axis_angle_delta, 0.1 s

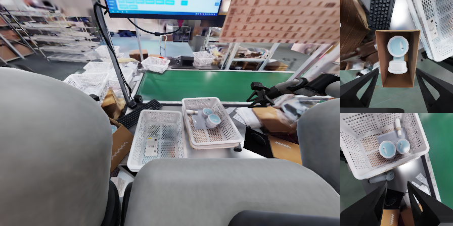R 494 -420 313, 26 39 -88, 94 -30 14, 47. L 334 435 309, 14 -7 -99, -48 -88 -1, 88. Base. Camera 64 62 678, 69 -1 -73, 0 -100 2

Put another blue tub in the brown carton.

right rotation: 0.29 -0.62 0.73 0.1; gripper: 4.8
left position: -1.0 0.8 2.0; rotation: -0.46 -0.88 0.07 6.7; gripper: 9.0
base: 0.0 0.0 0.0
